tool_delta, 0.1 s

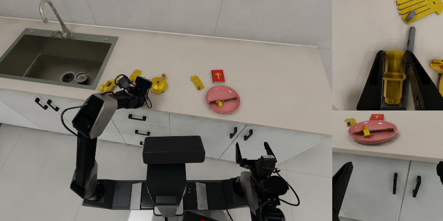R 327 719 249, -1 3 100, 100 0 1, 105. L -188 777 570, -28 62 74, 78 -30 54, 30. Camera 798, -2 87 50, 100 2 0

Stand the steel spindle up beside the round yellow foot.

L501499500501500500470
